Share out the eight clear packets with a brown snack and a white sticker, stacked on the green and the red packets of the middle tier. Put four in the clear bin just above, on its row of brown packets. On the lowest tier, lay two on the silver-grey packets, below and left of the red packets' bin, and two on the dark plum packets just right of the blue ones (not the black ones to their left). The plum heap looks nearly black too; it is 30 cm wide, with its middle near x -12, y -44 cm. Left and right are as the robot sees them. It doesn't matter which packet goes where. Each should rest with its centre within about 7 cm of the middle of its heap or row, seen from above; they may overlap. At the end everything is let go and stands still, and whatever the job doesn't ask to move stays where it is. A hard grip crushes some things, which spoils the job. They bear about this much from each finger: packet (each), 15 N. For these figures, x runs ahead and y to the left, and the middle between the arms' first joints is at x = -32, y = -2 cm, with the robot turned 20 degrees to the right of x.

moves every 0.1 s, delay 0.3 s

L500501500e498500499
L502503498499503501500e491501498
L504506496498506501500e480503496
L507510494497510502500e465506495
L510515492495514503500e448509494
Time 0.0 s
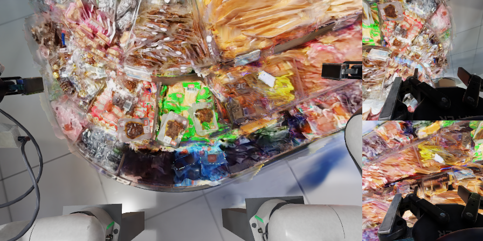C574 R591643320498587550400499498088e581604168 L409645312500587549400501497088e429604163

L514520491494518503500e433512495
L517525491494521503500e421517499
L520530491493523504500e412521504
L522535492493525504500e406526511
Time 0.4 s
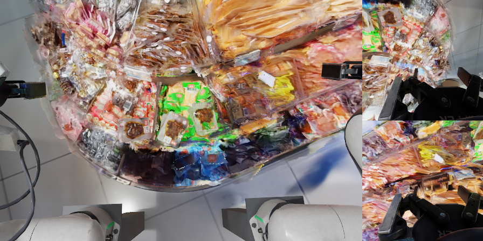C574 R591643320498587550400499498088e581604168 L410650311501590544400498507088e419604163

L526540493493527505500e402531521
L530545495493529506500e400535532
L534550497494530506500e401539544
L539554498494531507500e404542556
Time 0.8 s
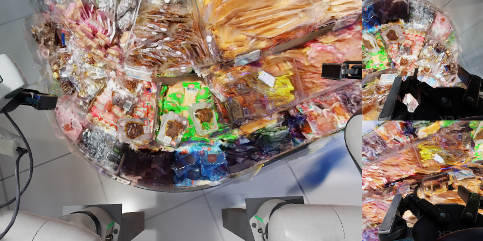C574 R591643320498587550400499498088e581604168 L414661309505594535405493532088e396607169

L543557499494532508500e411544568
L548558498495533508500e420546577
L552558498496533508500e431547585
L554557496498532508500e443548588
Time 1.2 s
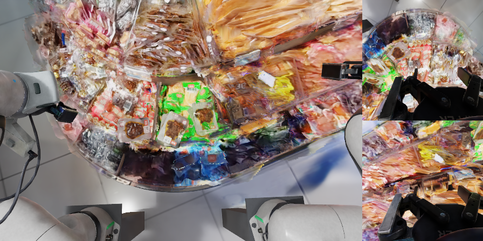C574 R591643320498587550400499498088e581604168 L422678310504597524421488560088e371614184

L555555493499531508500e455548589
L555551491500529507500e466547587
L553546488500527507500e476545583
L550541487501525506500e485543576
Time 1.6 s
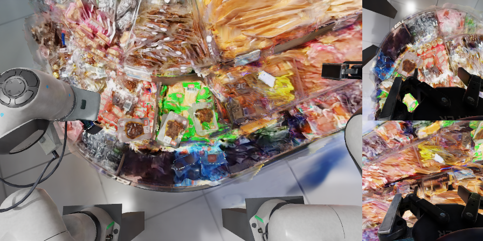C574 R591643320498587550400499498088e581604168 L436698309500598518446485583088e355622210

L545534487502522505500e491540566
L539527487502518503500e496536554
L530520489502514502500e498531540
L521511492502509500500e498526525
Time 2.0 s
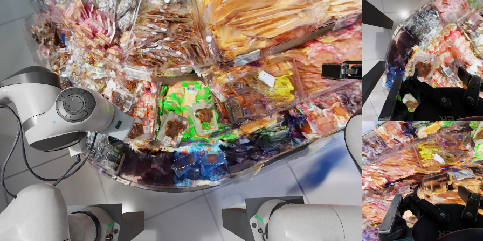C574 R591643320498587550400499498088e581604168 L450713305496598518473482594088e350630233

L512504496502505499500e497522512
L507499498503502499500
L504497499503501499500
L504497499
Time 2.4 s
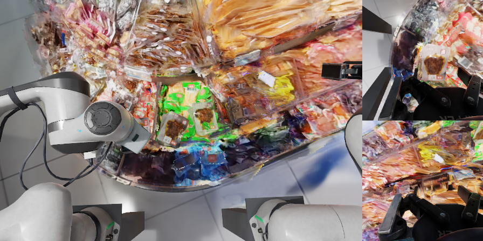C574 R591643320498587550400499498088e581604168 L457719302496598518485482597088e350634244

L504497499
L504497499
L504497498
L504497498
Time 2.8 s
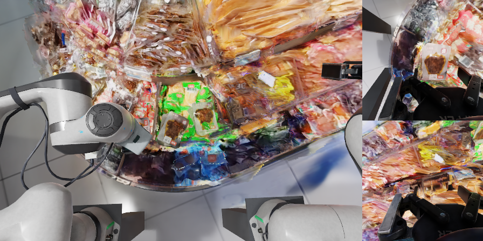C574 R591643320498587550400499498088e581604168 L457719302495598519486480597088e350635245

L503498499
hold
hold
L498501500
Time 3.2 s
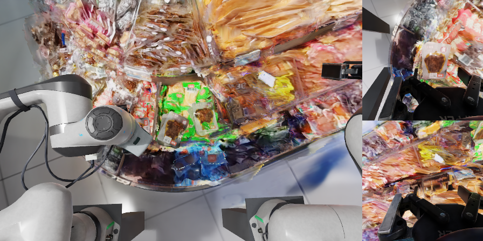C574 R591643320498587550400499498088e581604168 L458718302497598520486479597088e349638245

L498501500
L498501500
L498501500
L498501500
